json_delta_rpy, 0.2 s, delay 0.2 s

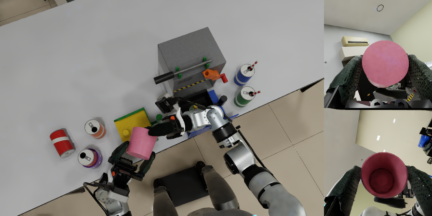R 297 84 279, -3 88 47, 22 46 -86, 66. L 260 112 283, 37 -67 65, -57 -71 -41, 60. Camera 175 81 869, 28 -10 -96, -33 -94 0

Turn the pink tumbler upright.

{"right": {"position": {"x": -0.7, "y": -0.1, "z": 0.4}, "rotation": {"roll": 0.3, "pitch": 0.1, "yaw": 0.1}, "grip": 0.34}, "left": {"position": {"x": -0.4, "y": -0.1, "z": 0.1}, "rotation": {"roll": 0.0, "pitch": -0.1, "yaw": 0.0}, "grip": 1.00}}
